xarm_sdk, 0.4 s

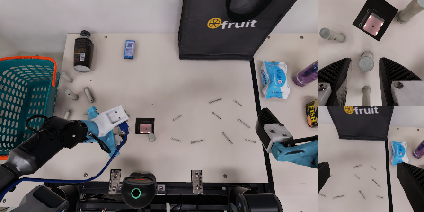R 199 -282 332, 77 2 -64, 4 -100 2, 96. L 210 119 53, 17 -31 -94, -86 -51 2, 38. Camera 107 -24 691, 29 1 -96, 1 -100 -1
right.set_servo_cartesian([199.4, -282.1, 331.8, 178.0, -50.4, 3.8])
right.set_gripper_position(850)
left.set_servo_cartesian([209.8, 119.1, 52.6, 179.0, -20.4, -58.8])
left.set_gripper_position(336)

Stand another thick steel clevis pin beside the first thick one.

right.set_servo_cartesian([199.4, -282.2, 331.9, 178.0, -50.4, 3.8])
left.set_servo_cartesian([214.6, 112.8, 49.9, 179.4, -20.1, -60.0])
left.set_gripper_position(343)
